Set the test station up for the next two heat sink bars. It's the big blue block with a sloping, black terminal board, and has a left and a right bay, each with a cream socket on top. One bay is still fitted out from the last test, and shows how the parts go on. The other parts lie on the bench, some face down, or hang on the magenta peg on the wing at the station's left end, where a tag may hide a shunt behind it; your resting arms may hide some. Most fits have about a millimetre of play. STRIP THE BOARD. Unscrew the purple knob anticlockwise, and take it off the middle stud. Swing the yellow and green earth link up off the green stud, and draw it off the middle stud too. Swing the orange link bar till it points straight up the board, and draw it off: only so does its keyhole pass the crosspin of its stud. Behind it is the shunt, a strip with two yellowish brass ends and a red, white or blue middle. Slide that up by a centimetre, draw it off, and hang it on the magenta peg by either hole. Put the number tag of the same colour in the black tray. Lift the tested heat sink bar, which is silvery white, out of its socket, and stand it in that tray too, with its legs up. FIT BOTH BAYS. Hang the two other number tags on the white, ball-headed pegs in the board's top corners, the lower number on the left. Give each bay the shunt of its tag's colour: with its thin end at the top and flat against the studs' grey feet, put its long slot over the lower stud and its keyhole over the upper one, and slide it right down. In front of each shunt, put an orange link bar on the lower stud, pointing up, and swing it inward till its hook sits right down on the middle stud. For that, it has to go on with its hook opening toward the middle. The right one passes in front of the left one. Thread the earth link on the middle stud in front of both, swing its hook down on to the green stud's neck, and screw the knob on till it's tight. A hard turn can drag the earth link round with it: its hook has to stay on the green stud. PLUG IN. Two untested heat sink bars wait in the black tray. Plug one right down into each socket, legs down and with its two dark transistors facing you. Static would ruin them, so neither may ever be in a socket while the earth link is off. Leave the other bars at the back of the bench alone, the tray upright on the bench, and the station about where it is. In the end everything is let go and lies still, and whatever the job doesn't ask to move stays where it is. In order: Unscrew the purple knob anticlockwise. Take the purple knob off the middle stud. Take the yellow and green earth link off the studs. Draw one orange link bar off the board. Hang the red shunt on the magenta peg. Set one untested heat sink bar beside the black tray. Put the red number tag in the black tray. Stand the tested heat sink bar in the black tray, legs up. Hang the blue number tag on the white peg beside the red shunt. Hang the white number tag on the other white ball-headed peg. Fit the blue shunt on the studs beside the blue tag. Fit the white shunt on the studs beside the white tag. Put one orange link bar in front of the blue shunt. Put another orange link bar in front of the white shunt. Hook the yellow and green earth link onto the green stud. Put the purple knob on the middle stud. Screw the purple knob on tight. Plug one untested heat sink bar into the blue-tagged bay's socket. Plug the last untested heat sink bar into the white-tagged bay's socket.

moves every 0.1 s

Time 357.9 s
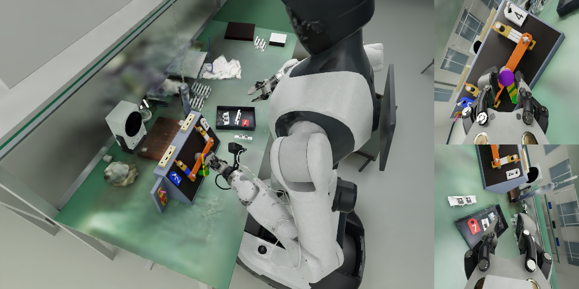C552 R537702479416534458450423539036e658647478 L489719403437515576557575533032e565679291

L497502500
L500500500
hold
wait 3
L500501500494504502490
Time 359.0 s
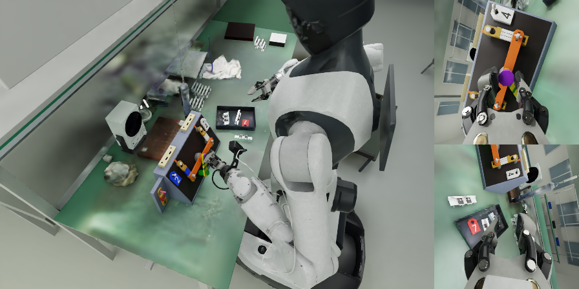C552 R537702479416534458450423539036e658647478 L489719404445527579555583510032e559677287

L499501499486509506490
L499501500486508506490
L499501499486508505490
L499501499486509505490
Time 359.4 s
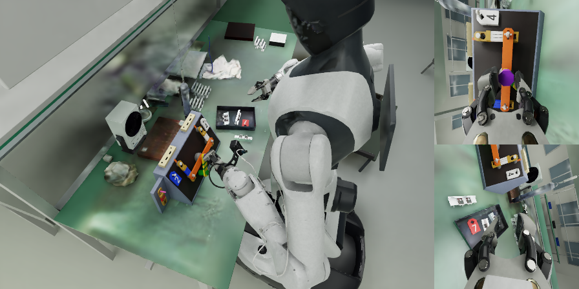C552 R537702479416534458450423539036e658647478 L489719404452539579548586486032e552675284

L499501499486509506490
L499501499486508506490
L499501499486508505490
L499501499486508505490
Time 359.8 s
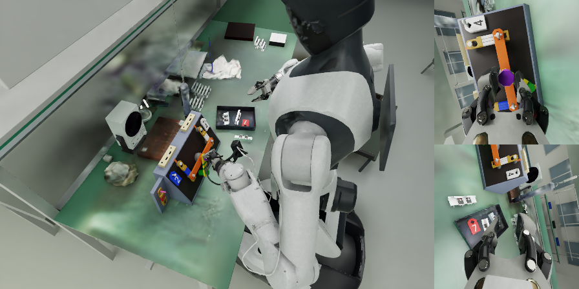C552 R537702479416534458450423539036e658647478 L489720403459552575539584463032e545674283

L499500499486509506490
L499501499486509506490
L499501499486508506490
L499501499486508505490
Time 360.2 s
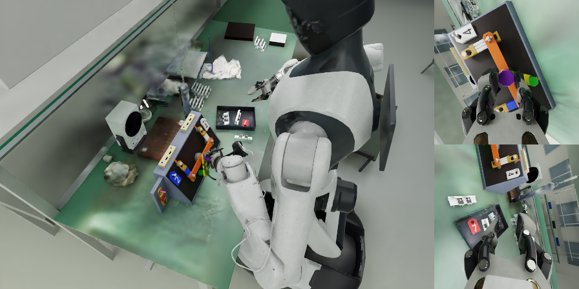C552 R537702479416534458450423539036e658647478 L489720403463563568527577443032e537675285

L499500499486509505490
L499500499486509506490
L498501499487508506490
L498501499492505503490e480496504
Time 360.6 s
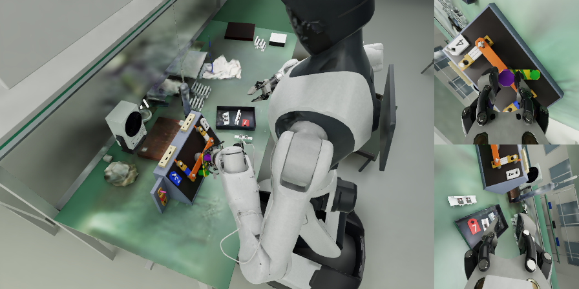C552 R537702479416534458450423539036e658647478 L489720403466573560515567427032e530675288

L498500499497502501490e488495500
hold
hold
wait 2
L499501499500500501531
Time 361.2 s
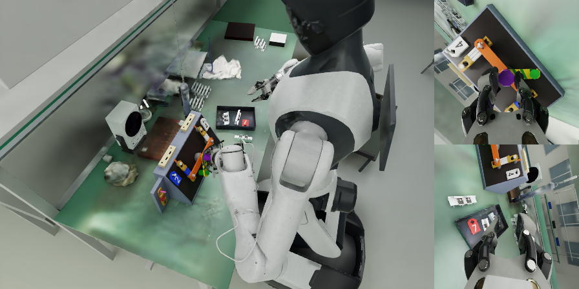C552 R537702479416534458450423539036e658647478 L489720403466573559513566426034e527674288

L499501499500499501531
L500501500500499500526
L502501501500500499507
hold
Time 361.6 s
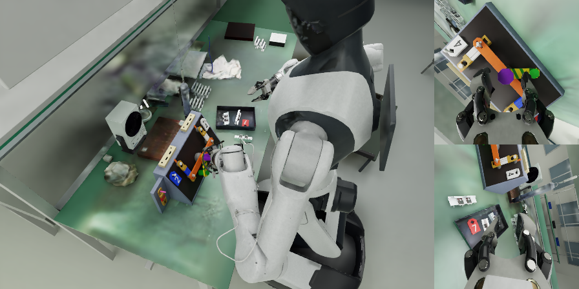C552 R537702479416534458450423539036e658647478 L489720402465573559514566426062e528674288

hold
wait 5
L500498501507495499500
L500497502513491497500
L503501499515490494500
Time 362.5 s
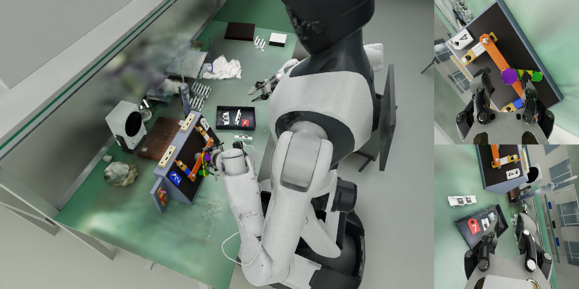C552 R537702479416534458450423539036e658647478 L488719404463568564519573434062e531674287

L501502498515490494500
L501503497514490494500e516496491
L501502498515490494500e515496493
L501503498515491494500
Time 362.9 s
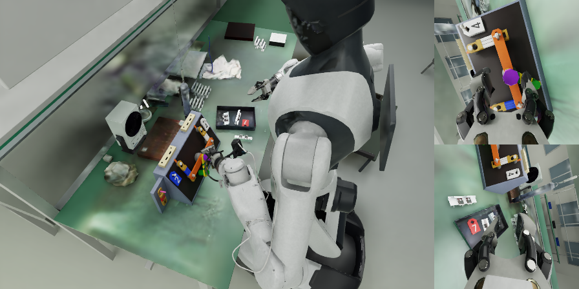C552 R537702479416534458450423539036e658647478 L488718404457553573535584460062e540673283

L501504497514491494500
L502502498514491494500
L502502499515491493500
L501503499515490493500
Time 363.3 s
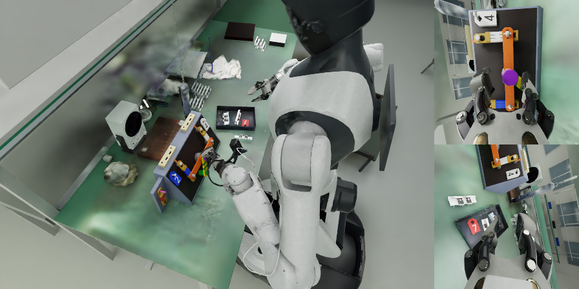C552 R537702479416534458450423539036e658647478 L488718404451540578547587485062e547674283

L501503499515490494500
L502502499515491494500
L501502499515491494500
L501502499515490494500
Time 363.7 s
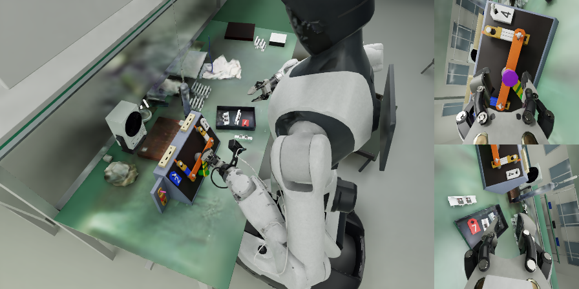C552 R537702479416534458450423539036e658647478 L488718404443526578554583512062e555676286

L501502499515490494500
L501502499515491494500
L501502499515491494500
L501502499515491494500
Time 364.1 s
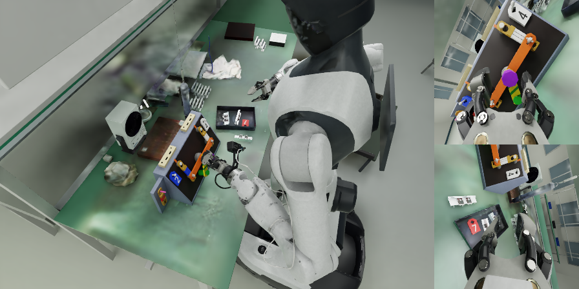C552 R537702479416534458450423539036e658647478 L488717403434513574557573538062e562679291

L501502500515491494500
L501502500515491494500
L502502500516490494500
L502502500509494496460
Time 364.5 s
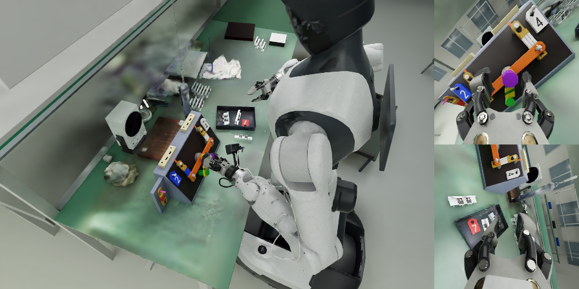C552 R537702479416534458450423539036e658647478 L487718403425504566556557560055e568681297

L503502501502499498460
L501500500500501500460
L500499500500500500469
L500500500500500500469
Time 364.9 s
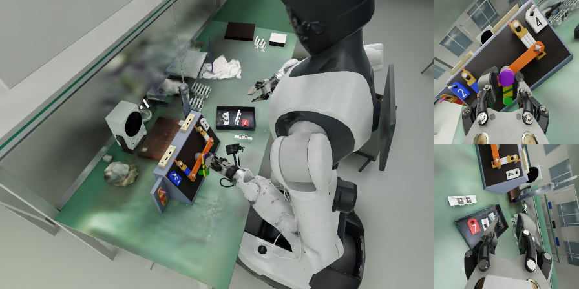C552 R537702479416534458450423539036e658647478 L488718403425504566556556561032e568682297

L501500500500500500469
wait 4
L500500500494504503490
L500500501487508505490
L500500501485509505490
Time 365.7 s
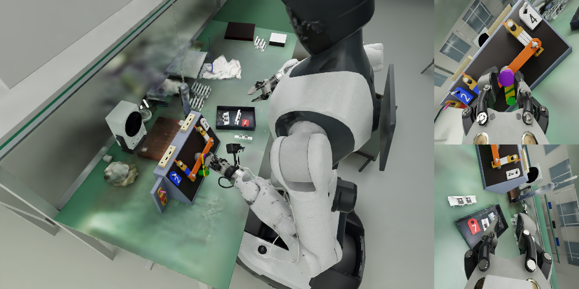C552 R537702479416534458450423539036e658647478 L488718403429509570557565550032e566680294

L500500500486509505490
L500500500486509505490
L500500500486509506490
L500500500486509506490
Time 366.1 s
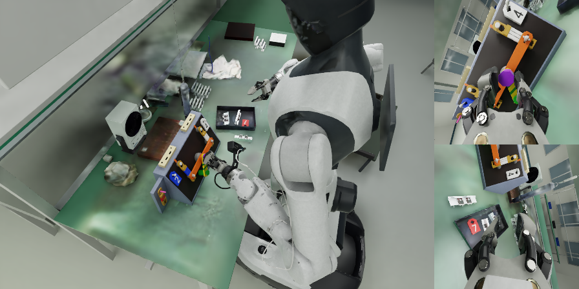C552 R537702479416534458450423539036e658647478 L488718404438519576557578527032e559678288

L500500500485509505490
L500500500485509505490
L500500500486509506490
L500500500486509506490
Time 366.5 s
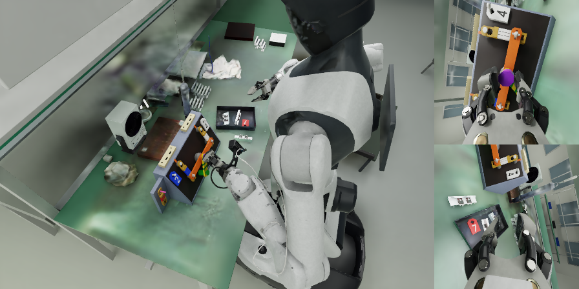C552 R537702479416534458450423539036e658647478 L488719404446531578553585502032e553675285

L500500500486509505490
L500500500486509505490
L500500500485509506490
L500500500485509506490
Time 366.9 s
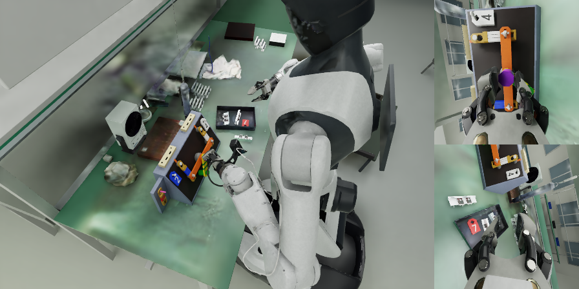C552 R537702479416534458450423539036e658647478 L488719404453544577545586477032e545674283

L500500500486508506490
L499500500486508506490
L499500500485509505490
L499500500485509505490
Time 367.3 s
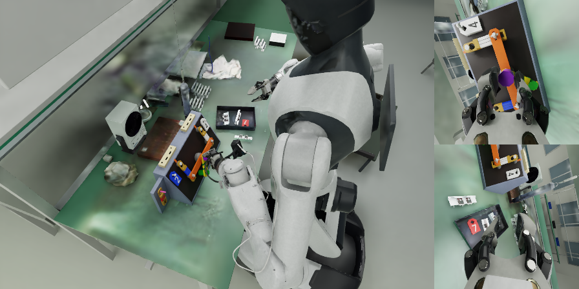C552 R537702479416534458450423539036e658647478 L488720404459557571534582454032e538674284

L499500500486509506490
L499500500486509506490
L499500500486509506490
L499500500485509506490
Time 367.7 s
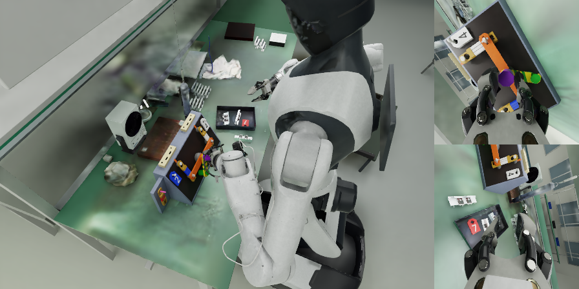C552 R537702479416534458450423539036e658647478 L489720404462566565522574437032e532674286

L499500499485509506490
L499499500492505503490e481497505
L499499500498502501490e489496501
hold
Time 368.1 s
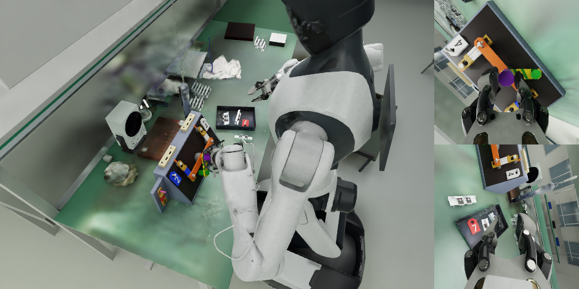C552 R537702479416534458450423539036e658647478 L489720403464573559514566426032e525673288

hold
hold
hold
L499500500500500501531
L499500500500500500531
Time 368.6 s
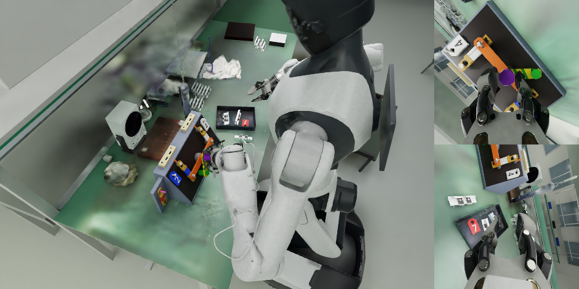C552 R537702479416534458450423539036e658647478 L488720403464573559513566426045e525673288

L500500500500500500526
L500500500500500500507
hold
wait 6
L500499500506495498500
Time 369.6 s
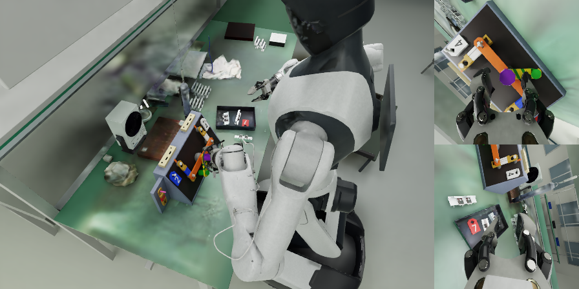C552 R537702479416534458450423539036e658647478 L488720403463572560514568428062e526673288

L499499501513491495500
L501502499515490493500
L501503497514490494500
L501503497514490494500e515495490
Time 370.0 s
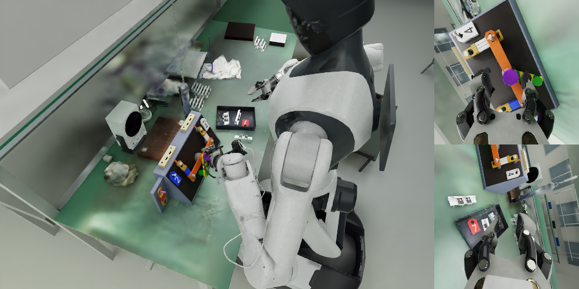C552 R537702479416534458450423539036e658647478 L488719404460560569529580448062e533673284

L501503498515491493500e514496492
L501503498515491494500
L501504497515490494500
L502503498515490493500
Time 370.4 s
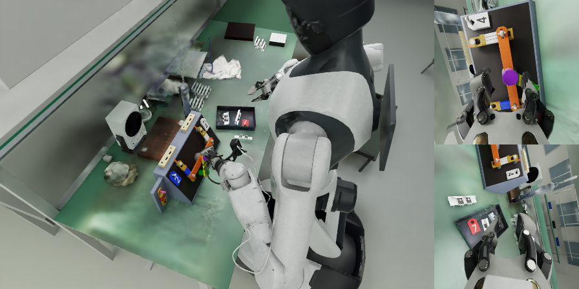C552 R537702479416534458450423539036e658647478 L488718404454546576541587472062e540672282

L501503499515490493500
L501503500515490494500
L501503499515491494500
L501503499515491493500
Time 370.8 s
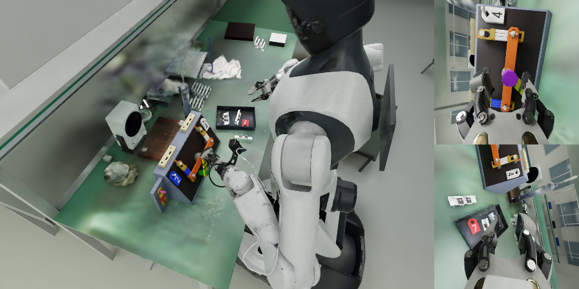C552 R537702479416534458450423539036e658647478 L488718404447533578551586498062e547674283

L500502499515490493500
L501502499515490494500
L501502499515490494500
L501503499515490493500
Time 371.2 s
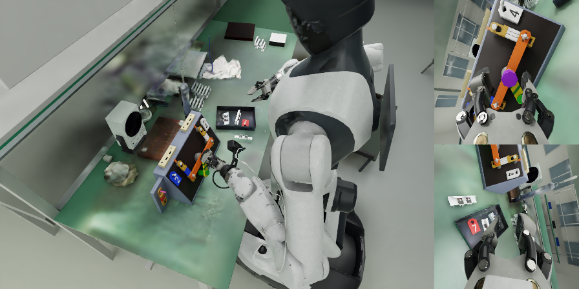C552 R537702479416534458450423539036e658647478 L487718404438520576556579525062e555677287

L501502499516490494500
L501502499516490494500
L501503499515491494500
L501502500515491494500
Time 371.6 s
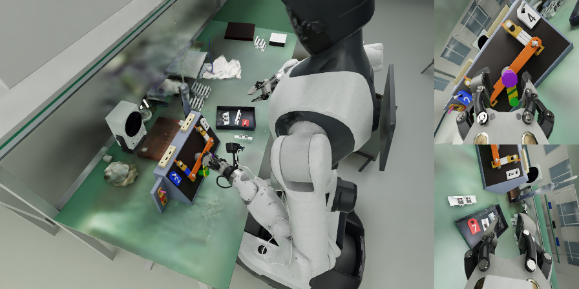C552 R537702479416534458450423539036e658647478 L487717403429508570557565550062e561680292

L501503500515490493500
L501503501509494496460
L502502501502499499460
L501501500500500500460
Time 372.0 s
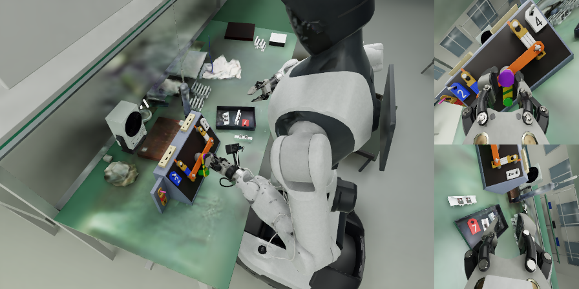C552 R537702479416534458450423539036e658647478 L487718404425504566556557560033e565682296

L500500499500500500469
L500500499500500500469
L500500500500499500469
hold
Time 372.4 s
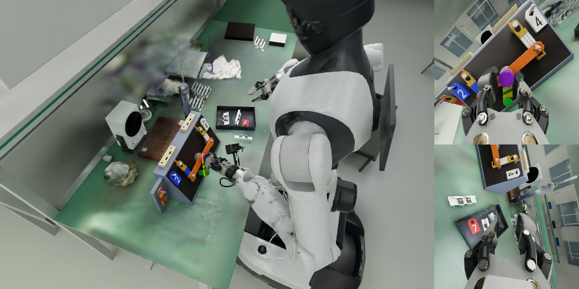C552 R537702479416534458450423539036e658647478 L487718404425504566556557560033e565682296

hold
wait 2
L500500500494504502490
L500500500488508504490
L499500500486509505490
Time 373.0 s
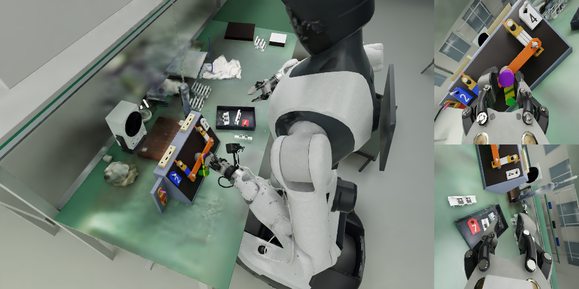C552 R537702479416534458450423539036e658647478 L488718404428508569557563552033e563681293

L499500500486509505490
L499500500485509505490
L499500500485509506490
L500500500486509506490
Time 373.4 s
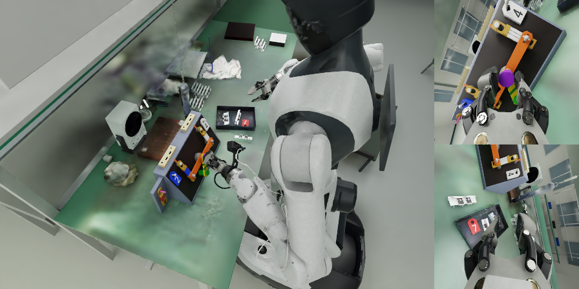C552 R537702479416534458450423539036e658647478 L488719404438520576557578527033e556678287

L499500500486509505490
L499500500485509505490
L499500500485509506490
L499500500485509506490
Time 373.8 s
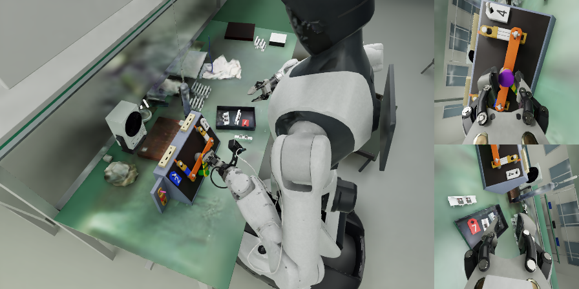C552 R537702479416534458450423539036e658647478 L488719404446532578553585502033e549675284

L499500499486509506490
L499500499486509506490
L499500500485509506490
L500500500500500500490
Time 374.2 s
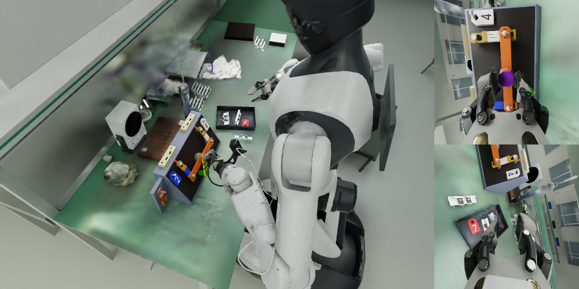C552 R537702479416534458450423539036e658647478 L488720404452542577546587482032e543673282

L500500500500500500490
L500502499496502501490
L500500500498502501490
hold
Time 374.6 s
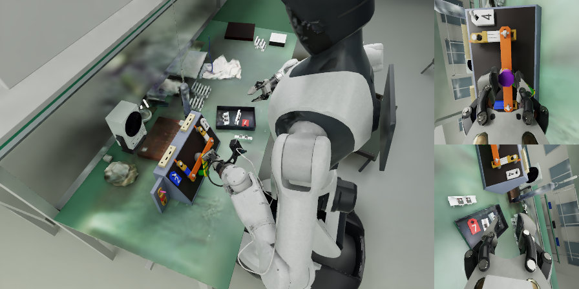C552 R537702479416534458450423539036e658647478 L488720404452542577546587481032e543673282

hold
L500500500499500500524
L500500500499500500524
L500500500500500500520
hold
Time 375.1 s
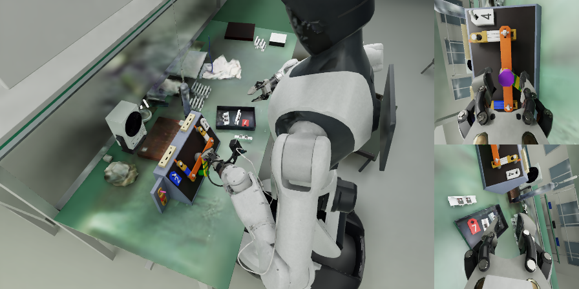C552 R537702479416534458450423539036e658647478 L488720404452542577546587481055e543673282

hold
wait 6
L506497498
L511494496
L517490494
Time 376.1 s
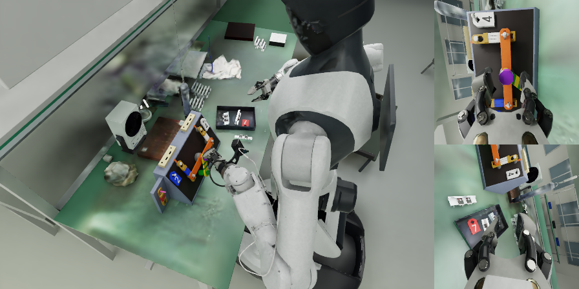C552 R537702479416534458450423539036e658647478 L491718403452543577546587481055e543671280

L520488493
L517486493507499496540
L513484493514498492540
L509480489516497491540
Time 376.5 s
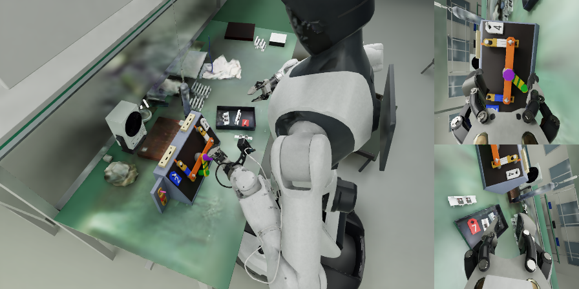C552 R537702479416534458450423539036e658647478 L497711400453535581553585494093e546665275

L509475487516497490526
L509471486515498490514
L509469485515499490500
L510467485515499490500
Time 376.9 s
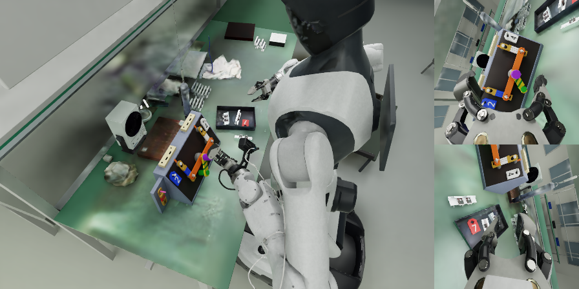C552 R537702479416534458450423539036e658647478 L501699395455522587565575515113e546654268

L510466485515499489500
L510470488514500488500
L509475491514501489500
L509483496514501488500
